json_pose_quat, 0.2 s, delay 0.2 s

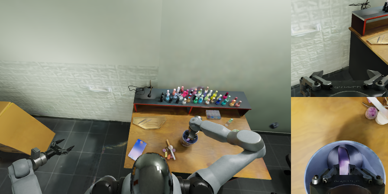R 405 -338 58, 1 0 -100, 50 86 0, 20. L 307 589 284, 73 -39 -57, -47 -88 0, 102. Camera -69 2 1272, 62 2 -78, 0 -100 -3
{"right": {"position": [0.405, -0.338, 0.058], "rotation": [0.003, 0.260, 0.966, 0.001], "gripper": 0.020}, "left": {"position": [0.307, 0.589, 0.284], "rotation": [0.114, 0.859, -0.214, 0.450], "gripper": 0.102}}

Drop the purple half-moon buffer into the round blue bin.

{"right": {"position": [0.404, -0.339, 0.044], "rotation": [0.002, 0.260, 0.966, -0.001], "gripper": 0.000}}
